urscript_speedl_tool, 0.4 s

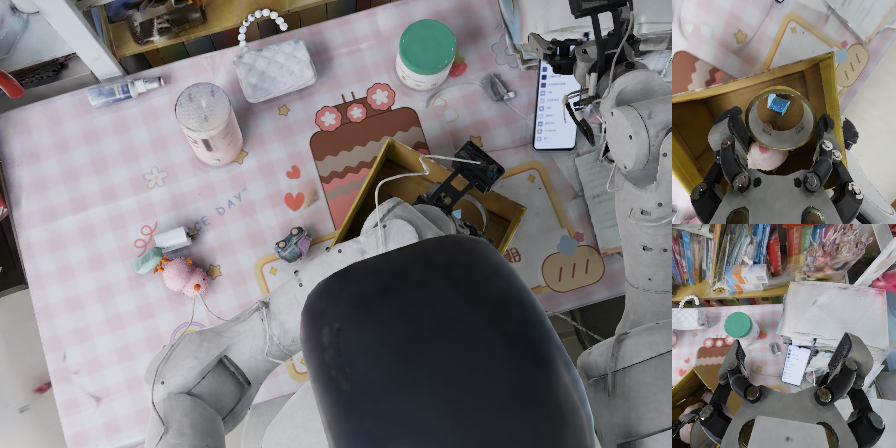R 328 1081 459, -22 57 79, 97 1 26, 120. L 188 1222 208, 41 87 27, 73 -14 -67, 93. Camera 1337, 0 99 16, 100 0 0

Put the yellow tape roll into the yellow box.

speedl(in_tool([0.000, 0.000, 0.000, 0.00, 0.00, 0.00]), a=5) # right
rq_move(0) # right
speedl(in_tool([-0.035, -0.009, 0.063, 0.00, 0.00, 0.00]), a=5) # left
rq_move(144) # left
